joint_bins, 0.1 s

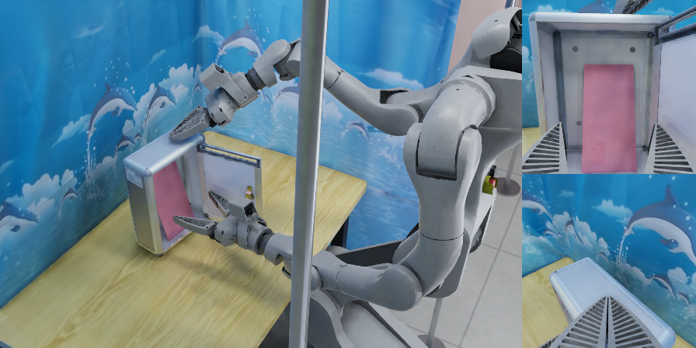R joints -53 8 -21 -95 -24 -66 43, 690 115 302, 60 58 -55, 70 -71 1, 0. L joints 96 9 14 -80 -7 -18 6, 616 146 126, 99 -14 -8, -14 -99 0, 118. Camera -222 1163 1206, 42 -68 -60, -85 -53 0

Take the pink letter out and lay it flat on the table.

128 128 128 128 128 128 128 0 115 124 129 149 128 121 126 253
